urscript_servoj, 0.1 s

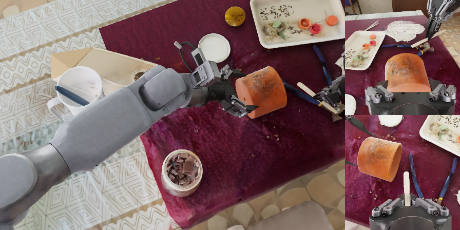R joints -84 -62 -10 105 118 -5 -39, 365 -494 125, 27 11 -96, 29 -96 -3, 10. L joints 154 90 -105 -71 -76 20 23, 445 -356 107, -7 -79 -61, -100 9 0, 88. Camera 154 -20 1065, 30 -13 -94, -39 -92 0
servoj([-1.4648, -1.0827, -0.1802, 1.8343, 2.0576, -0.0918, -0.6746]) # right
rq_move(226) # right
servoj([2.6792, 1.5677, -1.8334, -1.2306, -1.3259, 0.3495, 0.4015]) # left
rq_move(5) # left

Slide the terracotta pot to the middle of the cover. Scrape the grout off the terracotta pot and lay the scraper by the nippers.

servoj([-1.4599, -1.0393, -0.2104, 1.8373, 2.0222, -0.0297, -0.6669]) # right
rq_move(255) # right
servoj([2.6725, 1.5630, -1.8390, -1.2399, -1.3307, 0.3552, 0.3993]) # left
